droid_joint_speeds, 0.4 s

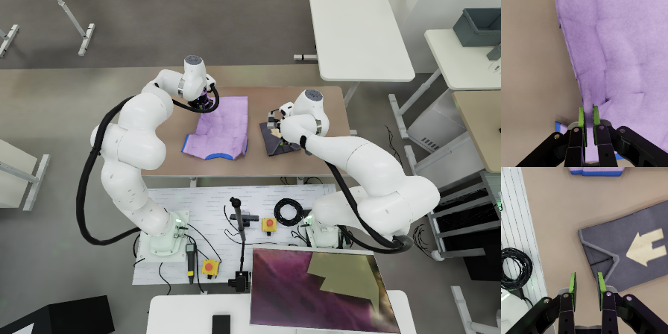R joints 15 -30 10 -150 19 125 -67, 345 -201 145, 2 20 -98, 99 -11 0, 31. L joints -38 11 18 -110 1 120 -17, 562 218 110, 1 9 -100, -1 -100 -9, 12. Camera -240 -25 1150, 41 -1 -91, -3 -100 0

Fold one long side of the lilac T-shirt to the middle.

[0.00, 0.00, 0.00, 0.00, 0.00, 0.00, 0.00, 0.65, -0.18, 0.28, -0.08, 0.39, 0.21, -0.29, -0.36, 1.00]
